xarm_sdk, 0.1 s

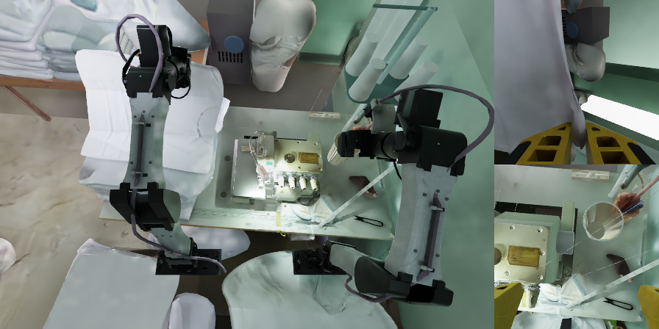R 277 -267 634, 49 -1 -87, 1 -100 1, 94. L 513 214 674, 82 -11 -56, 55 -12 83, 8. Camera -26 46 1184, 40 -1 -91, 0 -100 2
right.set_servo_cartesian([277.2, -266.6, 633.8, 179.1, -29.5, 1.0])
right.set_gripper_position(850)
left.set_servo_cartesian([513.1, 214.4, 674.1, 124.3, -2.0, 80.8])
left.set_gripper_position(75)

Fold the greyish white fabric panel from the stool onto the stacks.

right.set_servo_cartesian([277.2, -266.6, 634.0, 179.1, -29.5, 1.0])
left.set_servo_cartesian([506.1, 218.2, 694.0, 121.7, -2.8, 81.8])
left.set_gripper_position(0)
